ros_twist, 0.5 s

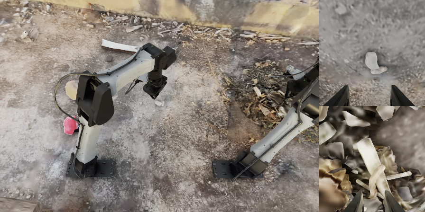R 330 -613 57, -2 -1 -100, 15 -99 0, 22. L 322 33 94, -2 1 -100, 86 -51 -2, 42. Camera -70 0 733, 46 2 -89, 1 -100 -2

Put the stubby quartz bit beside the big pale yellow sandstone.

right_twist: {linear: {x: 0.000, y: 0.000, z: 0.069}, angular: {x: -0.02, y: -0.02, z: 0.00}}
right_gripper: {position: 0.022}
left_twist: {linear: {x: -0.006, y: -0.004, z: -0.111}, angular: {x: 0.00, y: -0.01, z: 0.10}}
left_gripper: {position: 0.041}
